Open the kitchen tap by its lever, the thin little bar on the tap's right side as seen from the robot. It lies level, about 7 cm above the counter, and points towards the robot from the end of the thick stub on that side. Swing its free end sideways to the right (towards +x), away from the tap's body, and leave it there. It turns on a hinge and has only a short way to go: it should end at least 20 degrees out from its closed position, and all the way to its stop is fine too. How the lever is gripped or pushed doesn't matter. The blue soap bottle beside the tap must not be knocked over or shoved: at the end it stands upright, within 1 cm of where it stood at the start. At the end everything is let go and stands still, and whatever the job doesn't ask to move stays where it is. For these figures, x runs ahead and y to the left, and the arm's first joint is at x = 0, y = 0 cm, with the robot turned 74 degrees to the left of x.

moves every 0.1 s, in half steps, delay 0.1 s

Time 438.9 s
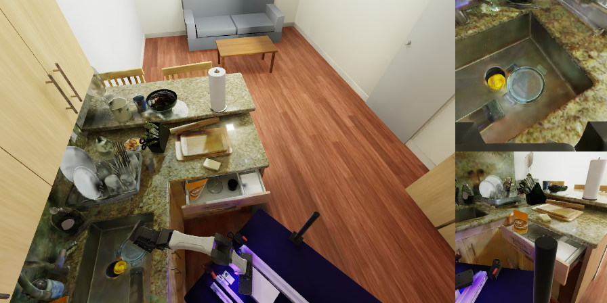C552 R401786324435573522536504593041

R500504500
R500504500
R500504500
hold
R500504500
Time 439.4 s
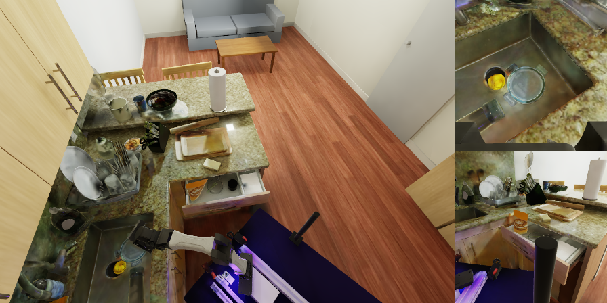C552 R401786324435573522536504593041

hold
hold
R500504500
hold
hold
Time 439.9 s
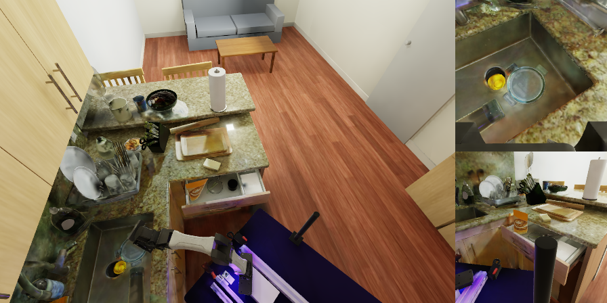C552 R401786324435573522536504593041

done
